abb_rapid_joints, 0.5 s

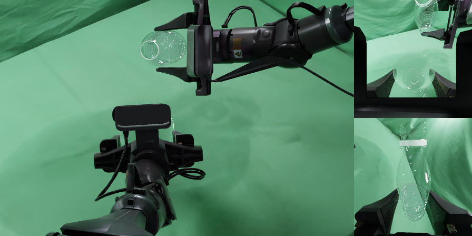R joints 26 99 -52 -21 -26 -39, 423 -44 190, 77 57 -30, 54 -32 77, 60. L joints -43 87 -31 -28 -25 17, 309 66 126, 76 -43 -50, -49 -87 0, 88. Camera -192 350 810, 56 -38 -74, -56 -83 0
T_ROB_R: MoveAbsJ [26.0,99.2,-52.1,-21.1,-26.3,-39.0], vmax, fine, tool0;
T_ROB_R: g_MoveTo 59.7;
T_ROB_L: MoveAbsJ [-42.6,87.4,-31.1,-28.1,-25.2,17.2], vmax, fine, tool0;
T_ROB_L: g_MoveTo 87.8;

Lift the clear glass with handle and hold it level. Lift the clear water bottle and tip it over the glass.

T_ROB_R: MoveAbsJ [26.9,104.6,-48.8,-16.0,-36.8,-20.8], vmax, fine, tool0;
T_ROB_R: g_MoveTo 19.3;
T_ROB_L: MoveAbsJ [-40.6,92.0,-26.7,-17.6,-34.5,8.2], vmax, fine, tool0;
T_ROB_L: g_MoveTo 47.0;
